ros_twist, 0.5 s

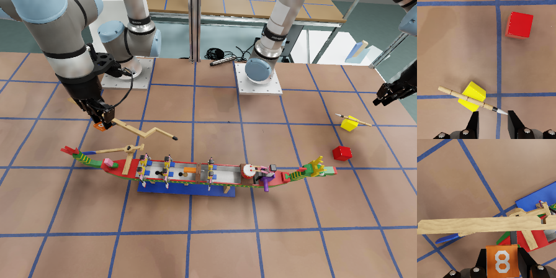R 504 -268 253, 16 -4 -99, 48 88 4, 35. L 356 748 220, 0 0 -100, 1 -100 0, 33. Camera 816 17 706, -50 7 -86, 2 100 6

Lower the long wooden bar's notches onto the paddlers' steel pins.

right_twist: {linear: {x: 0.081, y: 0.077, z: 0.202}, angular: {x: -0.20, y: -0.43, z: 0.24}}
right_gripper: {position: 0.000}
left_twist: {linear: {x: 0.000, y: 0.000, z: 0.000}, angular: {x: 0.00, y: 0.00, z: 0.00}}
left_gripper: {position: 0.033}
